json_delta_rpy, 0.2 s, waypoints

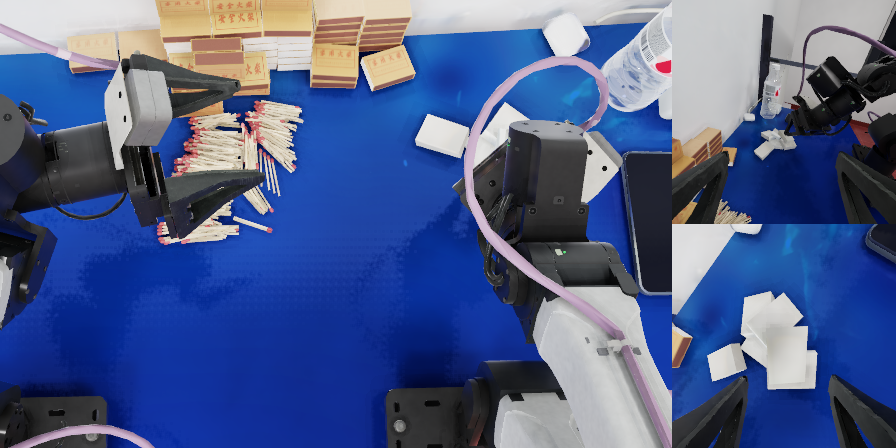R 229 -265 64, 53 -20 -82, -66 -70 -25, 58. L 230 10 215, 22 -98 -1, -96 -21 18, 80. Camera -2 0 852, 24 -10 -97, -3 -99 10

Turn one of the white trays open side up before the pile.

{"right": {"position": {"x": 22.9, "y": -6.8, "z": -9.9}, "rotation": {"roll": -1.0, "pitch": -2.5, "yaw": 0.0}, "grip": 0.63}, "left": {"position": {"x": 0.0, "y": 0.0, "z": -0.1}}}
